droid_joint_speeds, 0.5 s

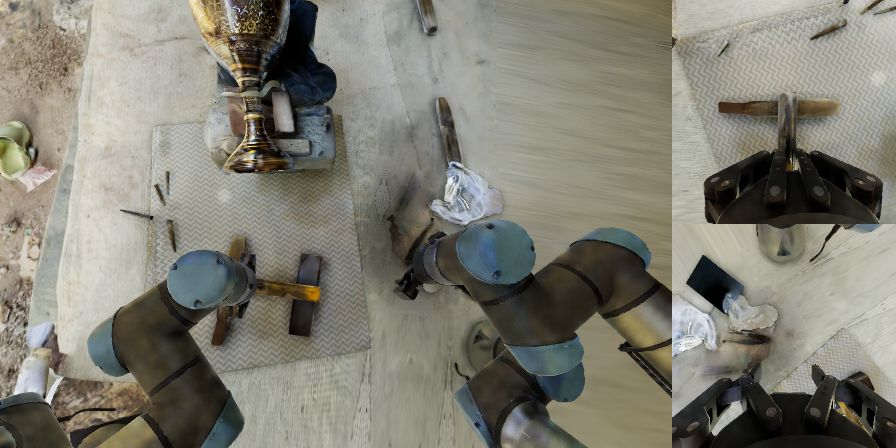R joints 110 -111 128 -108 -91 -19, 261 -242 182, 0 0 -100, -64 77 0, 80. L joints 24 -86 119 -125 -92 46, 303 103 108, -1 -3 -100, 93 -36 0, 9. Camera 267 -7 820, 18 -15 -97, -22 -97 11

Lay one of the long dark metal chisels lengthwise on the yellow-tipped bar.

[0.00, 0.00, 0.00, 0.00, 0.00, 0.00, 0.08, 0.00, 0.03, 0.03, -0.05, 0.00, 0.00, 0.74]
